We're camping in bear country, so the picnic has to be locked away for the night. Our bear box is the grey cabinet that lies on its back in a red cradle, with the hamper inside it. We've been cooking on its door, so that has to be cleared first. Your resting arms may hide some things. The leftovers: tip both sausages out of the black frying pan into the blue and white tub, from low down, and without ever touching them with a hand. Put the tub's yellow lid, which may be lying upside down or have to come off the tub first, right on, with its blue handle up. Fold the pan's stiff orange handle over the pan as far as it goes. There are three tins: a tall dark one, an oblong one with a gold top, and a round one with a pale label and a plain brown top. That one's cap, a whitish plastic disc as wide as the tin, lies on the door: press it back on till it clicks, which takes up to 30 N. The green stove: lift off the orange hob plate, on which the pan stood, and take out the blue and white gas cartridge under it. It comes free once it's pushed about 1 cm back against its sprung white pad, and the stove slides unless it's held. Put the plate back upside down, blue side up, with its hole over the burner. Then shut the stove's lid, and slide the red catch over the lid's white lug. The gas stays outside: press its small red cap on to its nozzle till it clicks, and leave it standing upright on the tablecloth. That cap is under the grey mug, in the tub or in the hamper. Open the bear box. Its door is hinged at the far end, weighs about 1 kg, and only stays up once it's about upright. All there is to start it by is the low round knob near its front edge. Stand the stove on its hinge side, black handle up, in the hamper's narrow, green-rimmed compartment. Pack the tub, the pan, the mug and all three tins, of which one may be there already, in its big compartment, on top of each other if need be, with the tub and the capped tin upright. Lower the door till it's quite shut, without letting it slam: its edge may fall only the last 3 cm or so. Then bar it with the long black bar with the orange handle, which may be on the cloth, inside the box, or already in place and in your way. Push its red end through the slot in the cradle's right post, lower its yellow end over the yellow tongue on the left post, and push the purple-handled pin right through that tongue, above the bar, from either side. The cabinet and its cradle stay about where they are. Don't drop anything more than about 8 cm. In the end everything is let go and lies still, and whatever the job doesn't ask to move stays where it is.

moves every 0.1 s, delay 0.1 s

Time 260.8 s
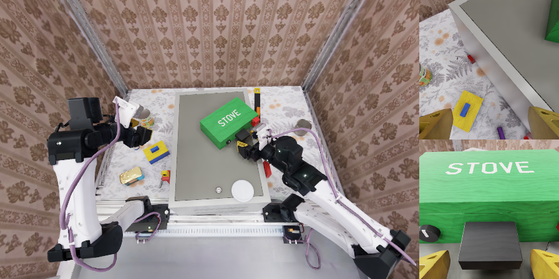C561 R527654337439531573577500564064 L439631333540567562584500446059

R494497508
R494497509
R496496507501501500500
R497495505
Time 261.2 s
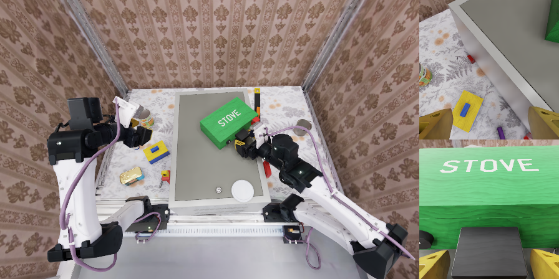C561 R526655339439532573577501564064 L439631333540567562584500446059

R498494503
R498493503
R499493503
R499493503
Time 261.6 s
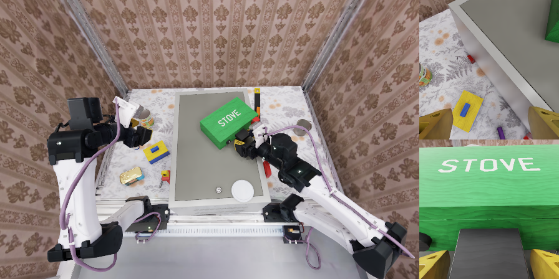C561 R526656339439532572577501564064 L439631333540567562584500446059

R499493503
R499492502
R500492502
R500494501
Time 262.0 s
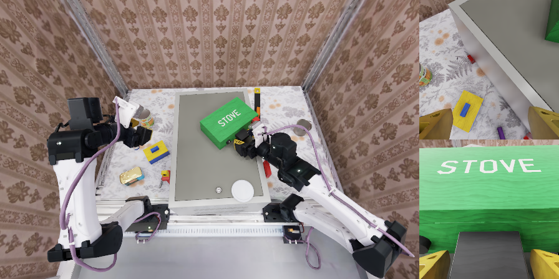C561 R525655340439532573577501564064 L439631333540567562584500446059

R500497500
hold
hold
hold
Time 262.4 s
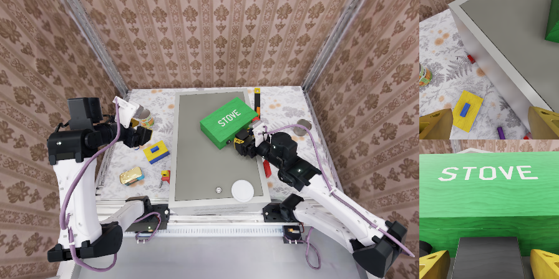C561 R525654340440531573577500564064 L439631333540567562584500446059

hold
R500500500500500500460
R500500500500500500460
R500500500499500500460
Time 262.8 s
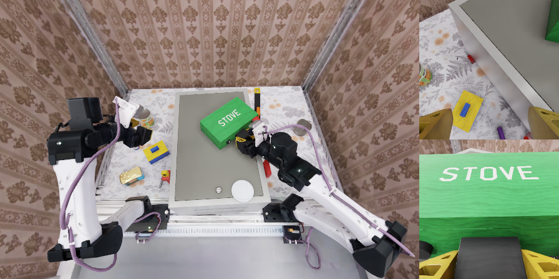C561 R525654340440531573577500564045 L439631333540567562584500446059

R500500500500500500460
R500500500500500500460
R500494501493500495490
R499488502487500490490
